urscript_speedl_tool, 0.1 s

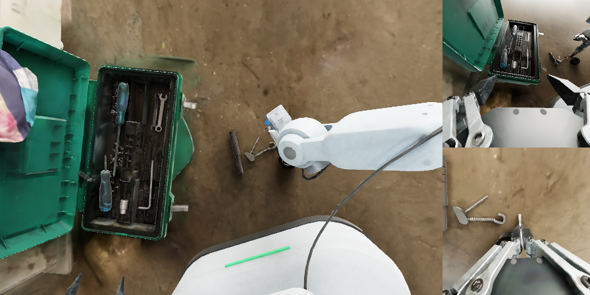R 78 838 1, 0 100 0, 81 0 58, 5. L -353 555 -295, 0 64 76, 100 0 1, 101. Camera 849, -15 99 -2, 99 15 0

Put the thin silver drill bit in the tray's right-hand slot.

speedl(in_tool([0.071, 0.000, -0.018, 0.02, -0.02, 0.06]), a=5) # right
rq_move(255) # right
speedl(in_tool([0.000, 0.000, 0.000, 0.00, 0.00, 0.00]), a=5) # left
rq_move(0) # left
